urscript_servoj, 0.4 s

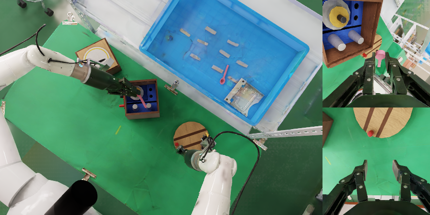R joints 141 -61 -133 61 -44 -76 116, 394 -206 188, -5 21 -98, -17 -97 -19, 49. L joints -125 35 116 -73 28 50 -124, 484 108 240, 32 -71 -63, 60 -37 71, 19. Camera 329 -141 1539, 13 10 -99, 60 -80 0
servoj([2.4676, -1.0658, -2.3196, 1.0599, -0.7626, -1.3300, 2.0322]) # right
rq_move(121) # right
servoj([-2.1899, 0.6106, 2.0181, -1.2745, 0.4877, 0.8683, -2.1573]) # left
rq_move(204) # left

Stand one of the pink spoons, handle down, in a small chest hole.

rq_move(118) # right
servoj([-2.1323, 0.6648, 1.9569, -1.3428, 0.5728, 0.6657, -1.9716]) # left
rq_move(240) # left
